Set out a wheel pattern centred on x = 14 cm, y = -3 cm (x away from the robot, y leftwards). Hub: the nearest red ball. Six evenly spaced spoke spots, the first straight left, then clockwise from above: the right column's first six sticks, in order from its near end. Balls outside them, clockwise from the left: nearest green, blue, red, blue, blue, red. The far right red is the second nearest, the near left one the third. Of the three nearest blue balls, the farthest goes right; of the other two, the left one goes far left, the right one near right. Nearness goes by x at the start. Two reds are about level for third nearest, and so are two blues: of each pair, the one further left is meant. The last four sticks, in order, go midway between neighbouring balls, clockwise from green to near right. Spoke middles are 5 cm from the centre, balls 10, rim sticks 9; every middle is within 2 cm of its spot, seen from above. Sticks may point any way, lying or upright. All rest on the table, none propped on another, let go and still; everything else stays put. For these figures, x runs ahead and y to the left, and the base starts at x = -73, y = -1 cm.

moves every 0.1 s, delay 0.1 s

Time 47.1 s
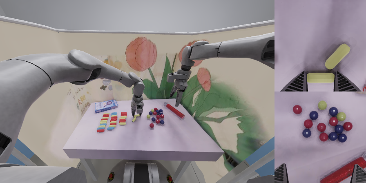C529 R572596386493600499502501600119e608512308 L499642394495598519401498484050e455511327 E500530

hold
L500500500500500500514
L500500500500500500510
L500500500500500500505
hold
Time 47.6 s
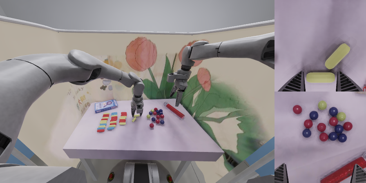C529 R572596386493600499502501600119e608512308 L499642394495598520401498484060e455511327 E500530

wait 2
L500493500
L500486500
L495477496
L491471491500501499500
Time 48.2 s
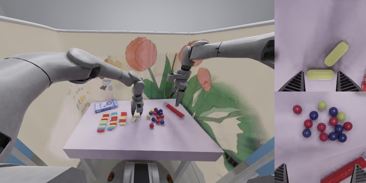C529 R572596386493600499502501600119e608512308 L499640395495598520401498484060e455510327 E500530

L473474478501504499500
L458480466503506500500
L450486460504507500500
L450490458503507499500
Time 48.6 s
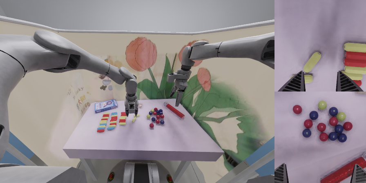C529 R572596386493600499502501600119e608512308 L486632383496597522400497492060e437498323 E500530

L461493466502505499500e445491475
L473493476502503499500e457497478
L485497487
L496497496
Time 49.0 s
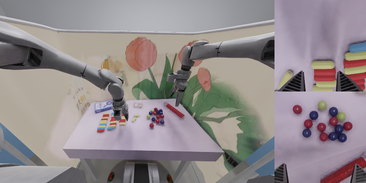C529 R572596386493600499502501600119e608512308 L471631371498597525400498499060e418494315 E500530

L500497500
L499498500
hold
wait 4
L500510501
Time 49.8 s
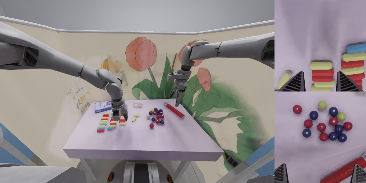C529 R572596386493600499502501600119e608512308 L471630371498597525400498498060e417494314 E500530

L500520501
L500527499
L500528499
L500521499
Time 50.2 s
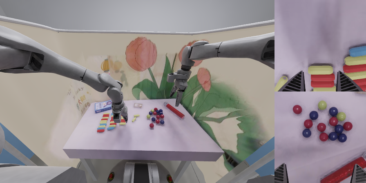C529 R572596386493600499502501600119e608512308 L470637371498597526400498499060e418497316 E500530

L501515498
L501508499
L500504499
hold
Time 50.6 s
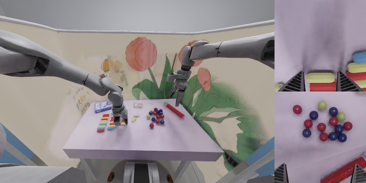C529 R572596386493600499502501600119e608512308 L470641371498597525400498499060e419500318 E500530

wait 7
L500500500500500500495
L500500500500500500495
L500500500500500500491
L500500500500500500491
